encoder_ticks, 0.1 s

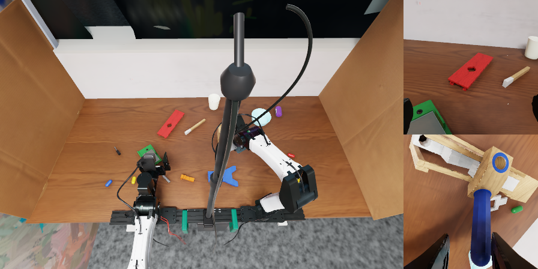R joints 27 81 64 -49 10 -95, 312 -138 163, 45 3 -89, 79 46 41, 32. L joints -3 0 1 -7 1 -8, 242 240 172, 99 -4 -10, -3 -99 13, 91. Camera -184 42 995, 55 -2 -84, -2 -100 1
2350,2966,2775,1496,2161,971,32,2018,2048,2058,1965,2060,1955,91

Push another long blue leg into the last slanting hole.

2308,2925,2841,1432,2154,1057,32,2018,2048,2058,1965,2060,1955,91
